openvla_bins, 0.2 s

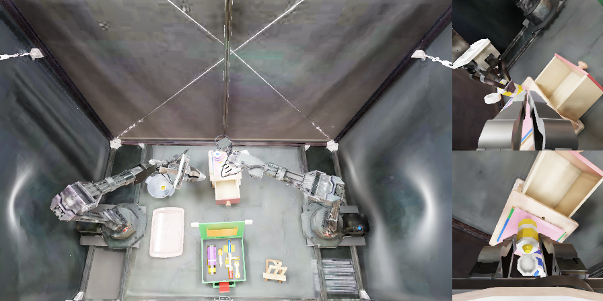R 22 75 1157, -15 18 97, -84 49 -22, 30. L -100 114 1090, 93 20 31, -31 88 36, 0. Camera 1248, 2 -43 -90

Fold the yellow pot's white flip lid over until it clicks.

126 134 125 127 116 104 0 128 128 128 128 128 128 0
